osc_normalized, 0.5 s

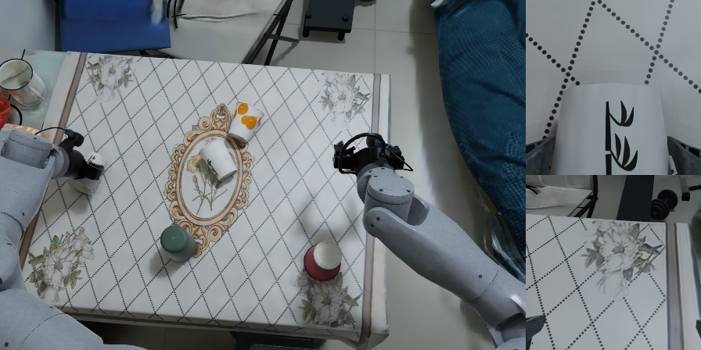R 514 -140 183, 76 4 -65, 5 -100 0, 81. L 456 505 45, 31 -10 -95, -30 -95 1, 61. Camera 92 44 1095, 34 3 -94, 8 -100 0

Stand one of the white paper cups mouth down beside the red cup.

[0.000, 0.000, 0.000, 0.000, 0.000, 0.000, -1.00, -0.066, -0.133, -0.005, -0.006, 0.001, -0.556, -0.32]
